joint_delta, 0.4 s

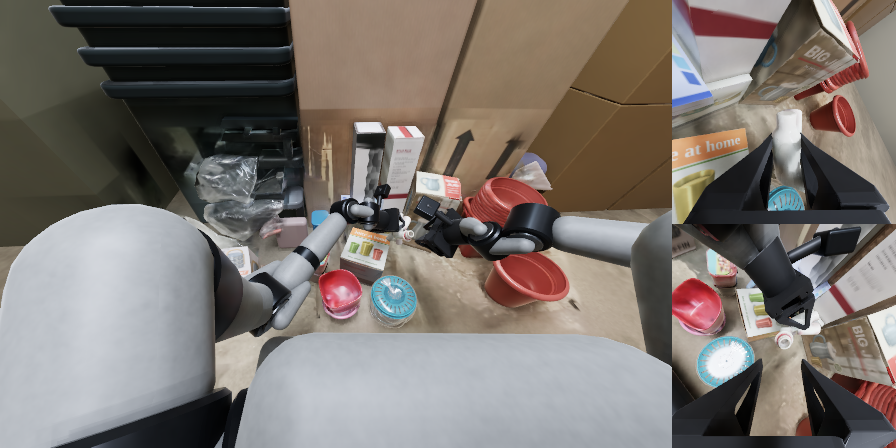R joints -32 84 -53 -138 37 29 0, 447 -177 302, 57 34 -75, 76 -56 32, 47. L joints -15 2 -31 -87 51 48 3, 555 -146 234, 37 -75 -55, -46 -66 59, 28. Torso joints 17. Base. Camera 66 59 736, 70 0 -72, 0 -100 1

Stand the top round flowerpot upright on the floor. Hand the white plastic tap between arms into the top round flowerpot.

R498500500499500503504501 L509496506495489505500472 B500500500
